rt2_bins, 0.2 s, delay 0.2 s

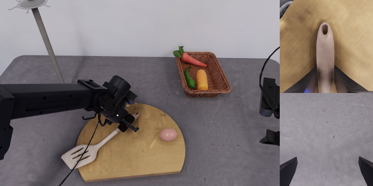R 292 -390 173, 20 14 -97, 92 -36 14, 88. L 399 3 30, 30 -28 -91, -68 -73 0, 23. Camera -35 -59 622, 71 2 -71, 3 -100 0

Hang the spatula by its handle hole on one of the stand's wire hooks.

0 128 128 128 128 128 128 0 123 133 147 129 130 128 255
